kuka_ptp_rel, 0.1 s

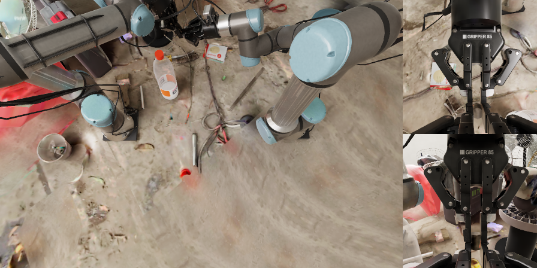R joints 114 -83 135 -194 -43 149, 321 95 257, 19 89 -42, 98 -20 0, 15. L joints 41 -104 119 -121 -109 -130, 324 109 277, -8 -41 -91, -98 20 -1, 16. Camera -304 29 991, 26 -1 -97, -1 -100 1

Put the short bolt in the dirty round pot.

R: GRIP(35.4)
L: PTP_REL {A1 -0.06, A2 0.05, A3 0.08, A4 -0.06, A5 -0.12, A6 0.04}
L: GRIP(0.0)
